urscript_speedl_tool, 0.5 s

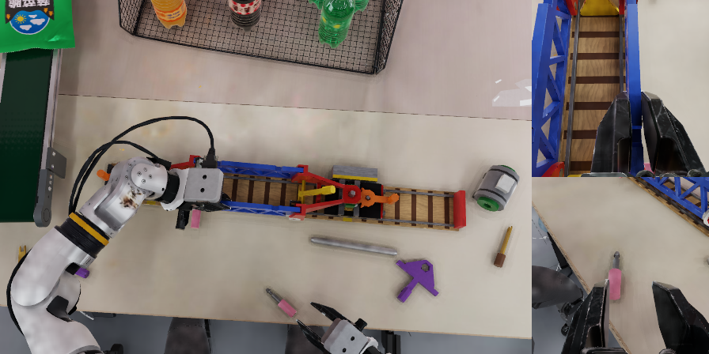R 70 792 -18, -68 48 55, 63 -1 78, 30. L -69 781 165, 72 69 -7, -10 -1 -100, 8. Camera 850, 0 97 26, 100 0 0

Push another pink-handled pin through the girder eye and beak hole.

speedl(in_tool([-0.020, -0.003, 0.017, -0.01, -0.02, 0.01]), a=5) # right
rq_move(162) # right
speedl(in_tool([0.001, -0.001, 0.000, 0.00, 0.00, 0.00]), a=5) # left
rq_move(255) # left
